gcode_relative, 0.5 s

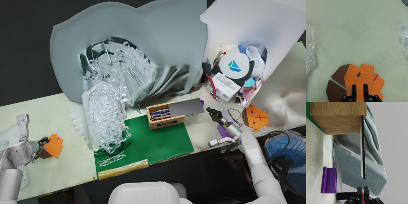R 521 -330 89, 78 63 0, 1 -1 100, 3. L 411 523 86, 48 13 -87, 27 -96 1, 12. Camera 73 -12 1133, 44 -2 -90, -6 -100 -1

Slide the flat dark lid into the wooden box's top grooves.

T1 G91 G1 X13.7 Y32.3 Z0.3 A-0.3 B-0.2 C0.0 S0.3
T2 G91 G1 X0.0 Y0.0 Z0.0 A0.0 B0.0 C0.0 S11.1
